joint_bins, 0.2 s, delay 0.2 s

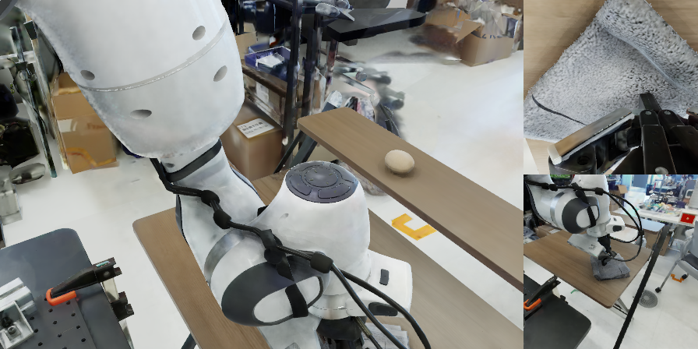R joints -21 44 6 -119 -12 174 -5, 595 -120 28, 20 1 -98, 0 100 1, 0. Camera 288 -429 625, 41 72 -55, 87 -49 0

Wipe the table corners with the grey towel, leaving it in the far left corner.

133 127 127 127 129 128 131 0
